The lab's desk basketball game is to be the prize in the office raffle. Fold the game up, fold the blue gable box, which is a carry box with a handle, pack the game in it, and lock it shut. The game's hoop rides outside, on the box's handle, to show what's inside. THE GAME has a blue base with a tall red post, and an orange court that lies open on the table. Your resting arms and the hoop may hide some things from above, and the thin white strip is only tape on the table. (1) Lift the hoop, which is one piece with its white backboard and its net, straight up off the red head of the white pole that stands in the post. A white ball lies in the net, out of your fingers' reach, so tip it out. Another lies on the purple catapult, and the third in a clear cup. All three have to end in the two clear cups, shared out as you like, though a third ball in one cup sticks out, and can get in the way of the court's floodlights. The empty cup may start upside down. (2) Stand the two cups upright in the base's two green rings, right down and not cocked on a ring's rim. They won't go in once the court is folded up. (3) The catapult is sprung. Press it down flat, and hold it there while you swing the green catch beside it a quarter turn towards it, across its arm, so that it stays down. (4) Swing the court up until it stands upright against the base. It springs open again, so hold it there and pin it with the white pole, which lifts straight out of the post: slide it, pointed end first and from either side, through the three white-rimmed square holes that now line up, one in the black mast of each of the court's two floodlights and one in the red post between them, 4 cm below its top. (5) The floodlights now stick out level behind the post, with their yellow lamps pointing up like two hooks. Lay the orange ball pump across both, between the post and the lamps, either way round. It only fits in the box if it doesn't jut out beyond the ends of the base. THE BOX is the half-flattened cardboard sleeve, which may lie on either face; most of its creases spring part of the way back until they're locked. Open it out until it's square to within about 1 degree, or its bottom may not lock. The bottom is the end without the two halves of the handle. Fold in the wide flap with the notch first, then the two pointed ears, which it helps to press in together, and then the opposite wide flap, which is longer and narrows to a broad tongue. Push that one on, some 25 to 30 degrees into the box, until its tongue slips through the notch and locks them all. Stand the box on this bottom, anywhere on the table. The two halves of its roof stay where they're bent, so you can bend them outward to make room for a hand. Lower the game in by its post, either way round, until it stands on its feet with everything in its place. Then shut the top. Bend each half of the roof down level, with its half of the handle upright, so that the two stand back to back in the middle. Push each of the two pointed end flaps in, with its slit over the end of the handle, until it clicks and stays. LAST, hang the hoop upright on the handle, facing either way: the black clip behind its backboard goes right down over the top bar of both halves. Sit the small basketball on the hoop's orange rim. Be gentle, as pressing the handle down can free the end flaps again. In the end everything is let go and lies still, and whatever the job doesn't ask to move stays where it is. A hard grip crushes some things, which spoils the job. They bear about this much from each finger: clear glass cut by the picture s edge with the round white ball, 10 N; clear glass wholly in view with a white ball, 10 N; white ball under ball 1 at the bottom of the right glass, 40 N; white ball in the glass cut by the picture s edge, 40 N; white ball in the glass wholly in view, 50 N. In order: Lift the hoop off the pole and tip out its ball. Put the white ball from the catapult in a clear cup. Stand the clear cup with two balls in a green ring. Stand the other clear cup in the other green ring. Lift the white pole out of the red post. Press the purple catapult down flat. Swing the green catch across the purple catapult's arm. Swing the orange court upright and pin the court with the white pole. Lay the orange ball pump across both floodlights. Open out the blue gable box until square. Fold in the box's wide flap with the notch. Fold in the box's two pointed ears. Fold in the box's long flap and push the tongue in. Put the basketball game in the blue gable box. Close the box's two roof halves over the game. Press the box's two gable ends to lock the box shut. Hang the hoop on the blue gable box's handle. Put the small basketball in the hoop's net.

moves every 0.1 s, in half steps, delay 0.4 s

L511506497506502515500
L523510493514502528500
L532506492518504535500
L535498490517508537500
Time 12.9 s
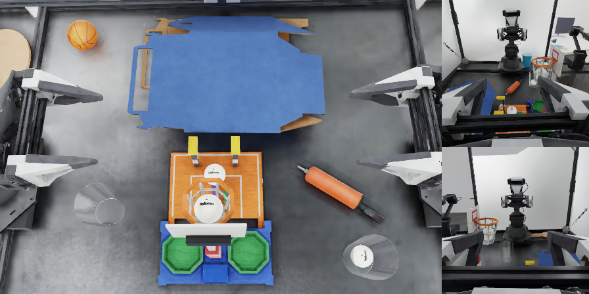C573 R534614292400495500500496400081 L454617293600498500500497400080

L535498490517510537500
L533498488515514537500
L533496488510518535500
L534494492506518533500
L534494492502520532500
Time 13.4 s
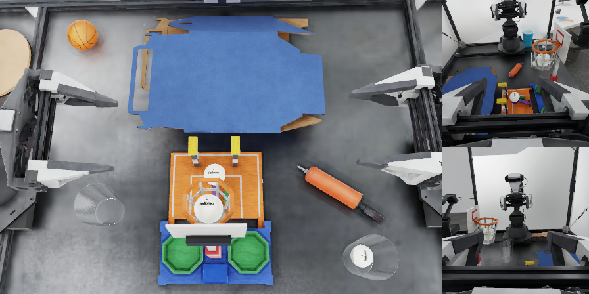C573 R534614292400495500500496400081 L460622291597526498496509400080

L535496490502524532500
L534494492499528527500
L533494490498532525500
L533492490493534521500
L531490489491536520500
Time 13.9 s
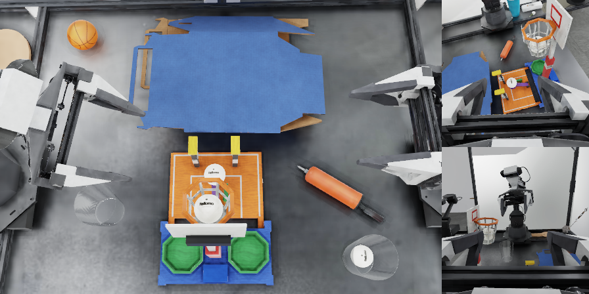C573 R534614292400495500500496400081 L466625289583553486476512404080

L530488491489536515500
L529486488486538510500
L528486490484538505500
L527486490482540503500
L525484489481540500500
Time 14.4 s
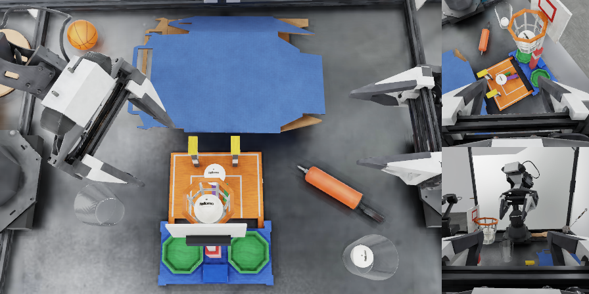C573 R534614292400495500500497400081 L472628287566567466452504412080

L525484489478538497500
L524482491477538494500
L524480491476538490500
L522478490475538487500
L520478490475536486500
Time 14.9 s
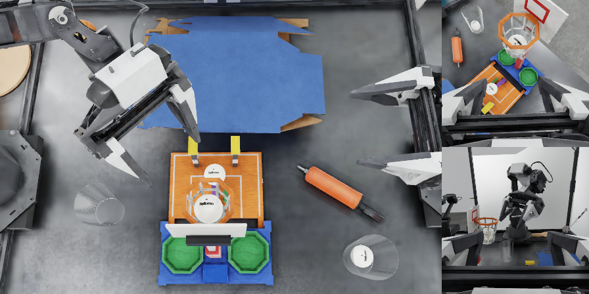C573 R534614292400495500500497400081 L478630285545565439426488434080

L518478491474536483500
L517476493472534482500
L517474493473534479500
L516474495474532477500
L510472495481522481500
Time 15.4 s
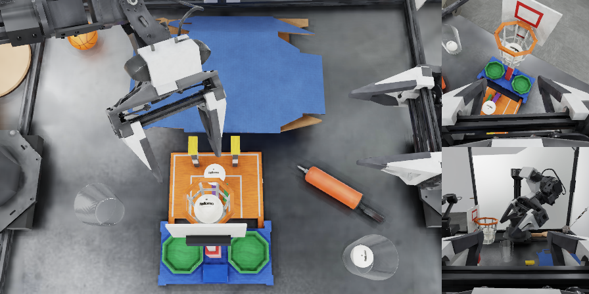C573 R534615292400495500500497400081 L483632283527550418410482459080

L508472496481520481500
L508470494480522477500
L508472496483518480500
L508470496482520477500
L509470492479524474500
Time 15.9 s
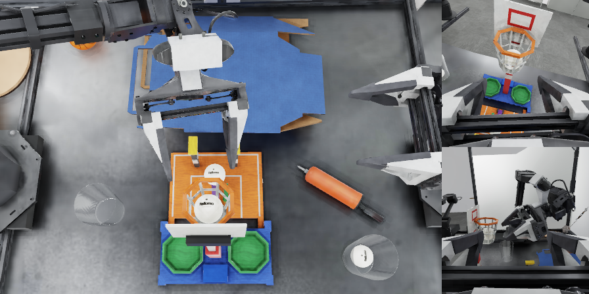C573 R534615292400495500500497400081 L487633282513535407403484480080

L504470493482520477500
L499468491490512484500
L499466491496506488500
L497466495499504489500
L496468492499502489500
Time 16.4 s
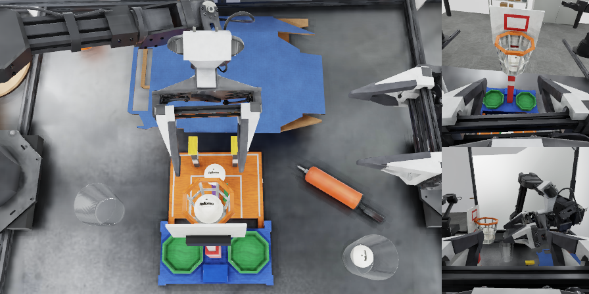C573 R534615292400495500500497400081 L490634282502519402400494497080

L494468494499502491500
L496472494499502491500
L495474496500502494500
L496480499
L498486499
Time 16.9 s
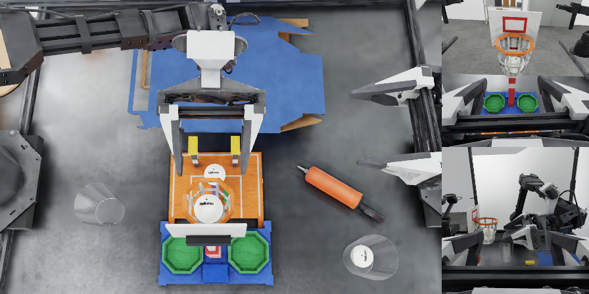C573 R534615292400495500500497400081 L490633282500517402400496499080

L498496499
hold
hold
hold
hold
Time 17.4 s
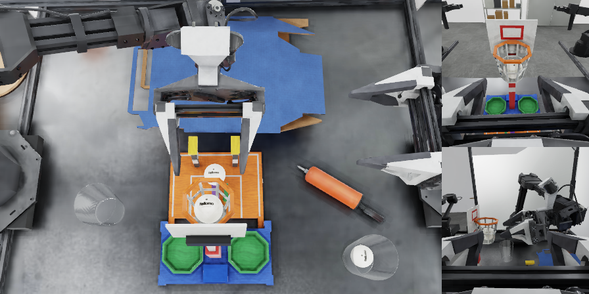C573 R534615292400495500500497400081 L489630281500517401400499500080

L501504479
L500504462
L499506466
L499510464
L499512470
L499512470
L499510479
L499510483498500499500
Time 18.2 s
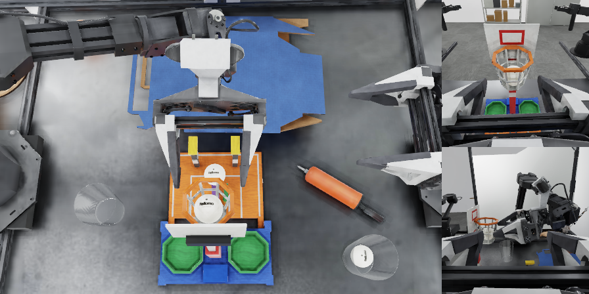C573 R534615292400495500500497400081 L490630276500518402400499500080

L499508485
L497508484
L498510480
L499510485
L498512487
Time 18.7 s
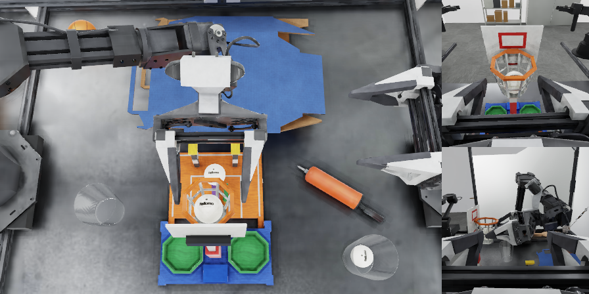C573 R534615292400495500500497400081 L490631271500517402400500500080

L499508491
L499508496499498502492
L499508497499498502492
L498508499499498502489
L498508499499500502493
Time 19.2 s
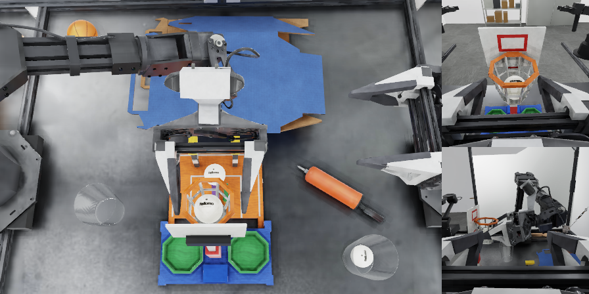C573 R534615292400495500500497400081 L490631268500517401400501500080

L497508501
L497508501
L498506499
L499506502
L500504500500500500492
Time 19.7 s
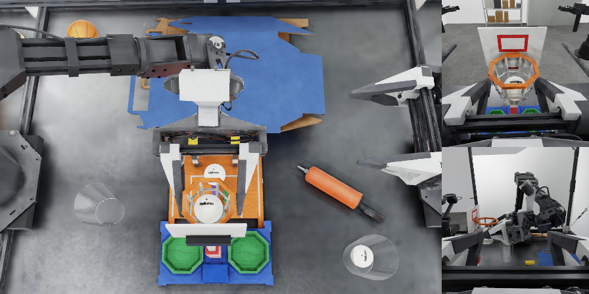C573 R534615292400495500500497400081 L490631268500517401400501500067

L500504500500500500492
L500504500500500500491
L501502503500500500495
L502502501
hold
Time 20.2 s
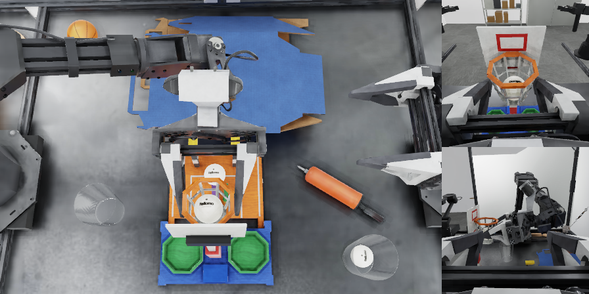C573 R534615292400495500500497400081 L489632267500517401400500500062

hold
L502502501500500500492
L502502501499500502492
L502502501499500502492
L500502500
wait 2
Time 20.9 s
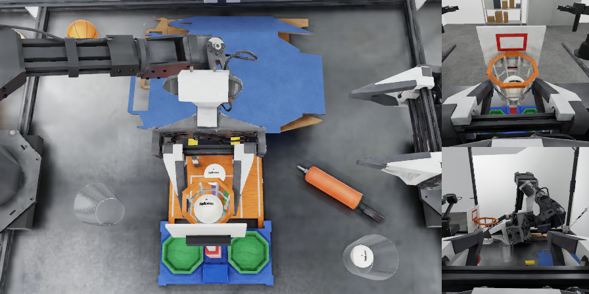C573 R534615292400495500500497400081 L489632267500517401400501500057

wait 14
L500482500
L499462502
L497446501
L495432503
L471436518500498494490
L448444536502498492490
L451460534
R498500499 L450484530509492505490
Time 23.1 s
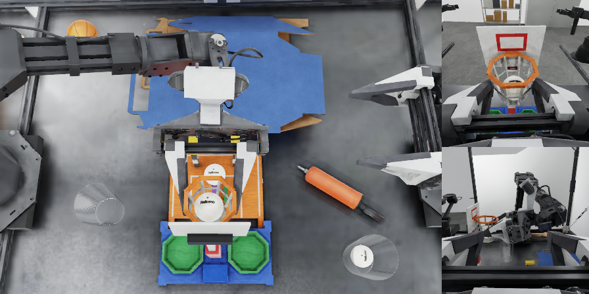C573 R534615292400495500500497400081 L490629268499517401400496500057

R497502501501500498500 L444502524514490515490
R494506500500500494500 L437514519520486521490
R489506501499500489500 L437520519526482523490
R481510500499500483500 L437526517528480524490
R477512501501500479500 L437528517530480525490
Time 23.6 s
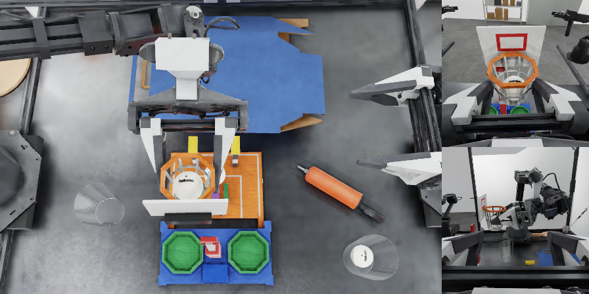C573 R534615292400496500500497400081 L482624274501521402400494498057

R470518501503500472500 L438532515530480523490
R465522503502500467500 L437532517531480521490
R461524504502500463494 L437536519531480521490
R458524505500502460494 L435540519531480521490
R458524505501502458494 L434542521532480519490
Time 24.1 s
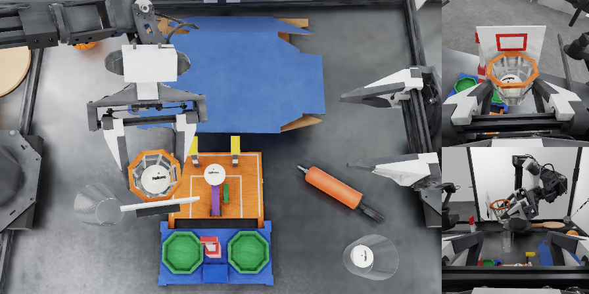C573 R531618292400507499501497400081 L469631278507541409405476482057

R458526505501502458500 L432542520534480518490
R461524504501500458500 L430544521535480516490
R461524502501500458500 L430546521535480516490
R462520500501500458500 L429548523535480514490
R461520502500500460500 L427550522537482514490
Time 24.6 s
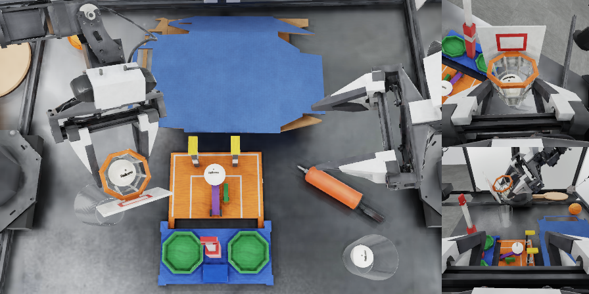C573 R522625292407537499500497400074 L456639282511563423414468461057

R475508500500500475500 L451534515525488508490
R477510501500500475493 L449536513525492506490
R473510499501498471493 L443544515529490507490
R479506501501498477500 L450538511523492506490
R477508501499498477500 L448540512524494504490
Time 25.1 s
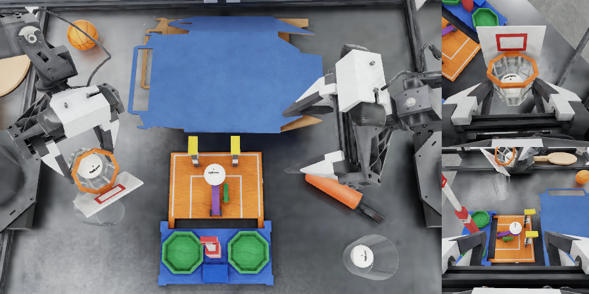C573 R514632293425566500499498400073 L440649288512584447425473440057

R472508501501500473500 L440546516528492505490
R476506503501500477500 L449540513526494504490
R476506503502500475500 L447542514527494501490
R472506503501500471500 L440546516530494497490
R477504501501500477500 L449540515527496496490
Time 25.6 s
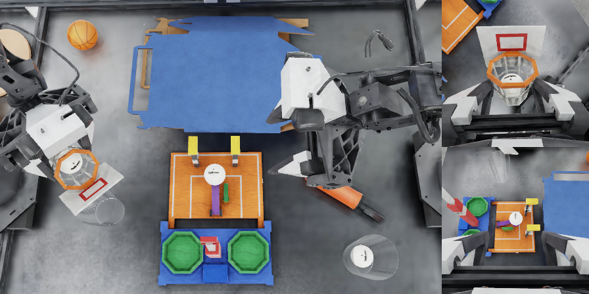C573 R509636293439579499500499400067 L431655291513592463430482431057

R474508502501500473494 L472526508513500498490
R466510501502500469494 L489518503
R461516502500500466494 L496512501
R462522500500500466500 L496510499
R464526501503500472500 L496510499
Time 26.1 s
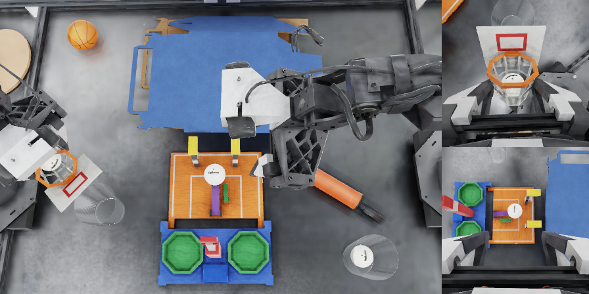C573 R503642293460592500500500400064 L419662294517597484434500425057

R466532501502500475500 L496510501
R469538498501500485500 L498508499
R475538498501500492500 L498506499
R482528498 L498504499
R484518497
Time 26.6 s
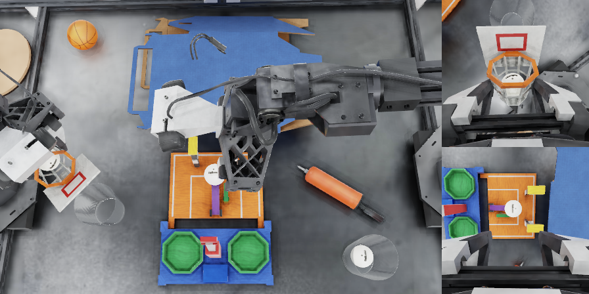C573 R494652294486599501500501400059 L419663294517597484434500425057

R486510498
R490506499
R494502498
R499502497
R501500498
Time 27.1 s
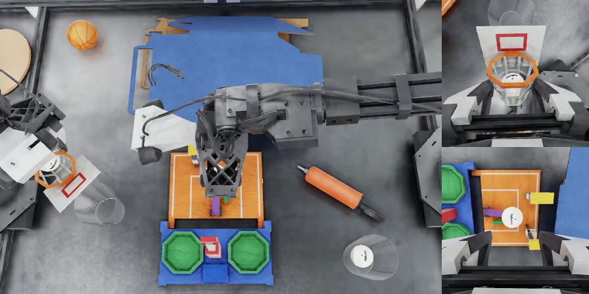C573 R491662294492600501500501400059 L419664294516597484434499425057

R501500498
R501498498
R501496498
R503492497
R503486499
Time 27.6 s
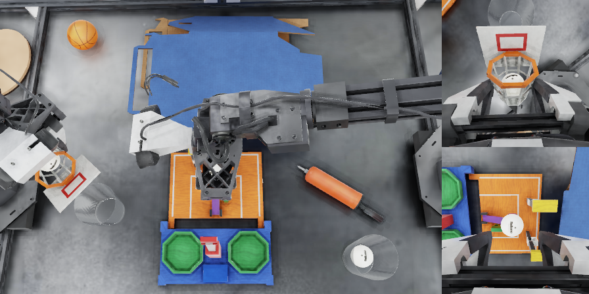C573 R489667294491600501500501400059 L419664294516597484434499425057

R503482497
R503482497
R503480499
R503480499
R503480499
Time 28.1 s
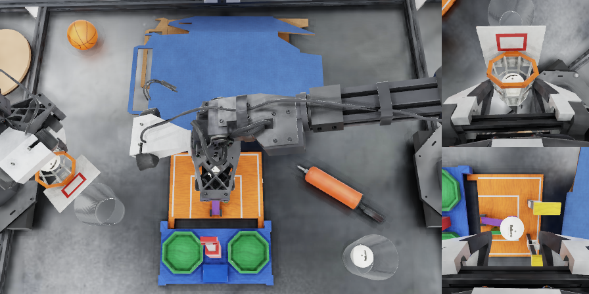C573 R488669294491600501500501400059 L419664294516597484434499425057

R503480497
R501482498
R501488498
R501494498
hold
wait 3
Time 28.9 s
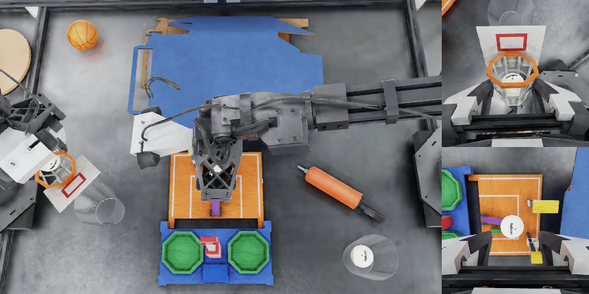C573 R489667294490599501500501400059 L419664294516597484434499425057

hold
R499514502 L500498500508500509504
R499528502 L500498500515500518500
R499536502 L503494497520502523500
R500542500 L505490497522504522500
R499548502 L506488500524502523500
R500554500 L508486501524502523500
R501554504 L508482501524502523500
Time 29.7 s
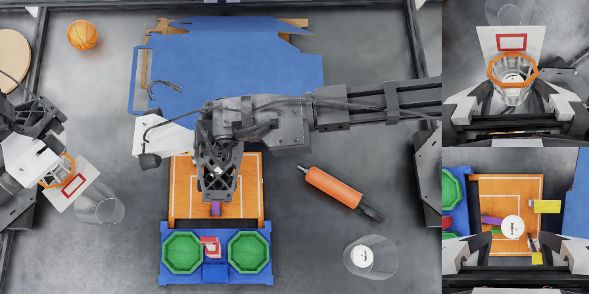C573 R489669293489599501500501400059 L418664294506599491434497425057

R501550503 L509482499522502522500
R501540503 L509480497522502522500
R503532503 L511480497522500522500
R502524501499500496494 L513478498525500521500
R501522503499500496494 L514476496524500523500
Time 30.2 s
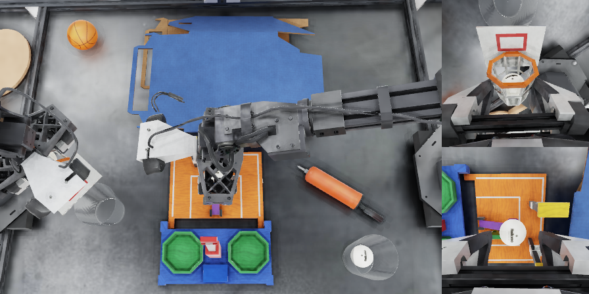C573 R488675293488599501500501400059 L418663294488599506434497425057

R501522503499500496487 L513474494524502523500
R501520503499500496487 L513474494522500522500
R501514503501500496490 L509480497515500511500
R501508504501500498489 L509482497513500511500
R499504502501500498492 L511482497515500511500
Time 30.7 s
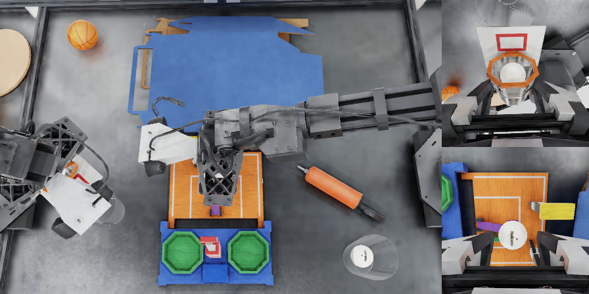C573 R489677293489599501500501400049 L420659292468592524434496425057

R497500501500500500495 L510482495517500512500
L510482495515502511500
L509480497515500511500
R499498502500500500506 L509482497512500508500
L509484499509500505500
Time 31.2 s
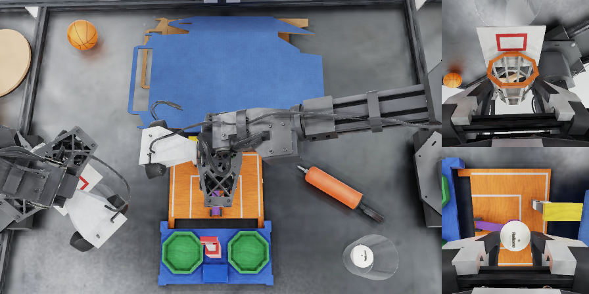C573 R489679293491600501500501400037 L421657291457584534434496425057

L507486498506500500500
L506488500
L504490499
L504490501
L504490501
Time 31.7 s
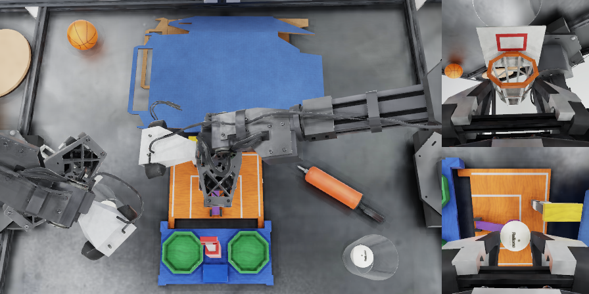C573 R489679293491600501500501400037 L422655290450577539434496425057

L504490501
L502494501
L502494501
L500494500
L500496500
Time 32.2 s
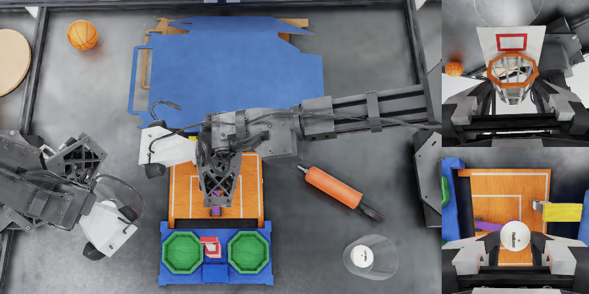C573 R489679293491600501500501400037 L422655290450577540434497425057

hold
hold
hold
hold
R500464500 L501476490
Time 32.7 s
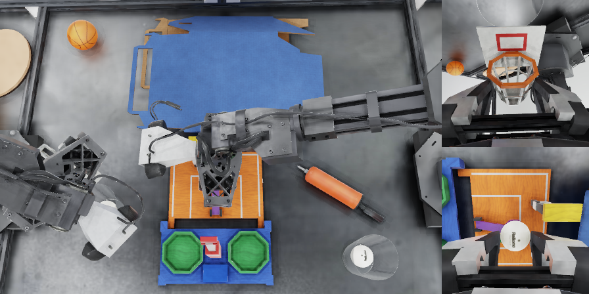C573 R489679293491600501500501400037 L423654290451577541434498425057

R500430500 L502452482
R500416500 L502460454495504496500
R499414497 L503482432494504494500
R501420498 L504496417492506493500
R501440496 L502500437493506496500
R514452490501498504500 L502506437494504498500
R525456483500496506500 L504508430492504498500
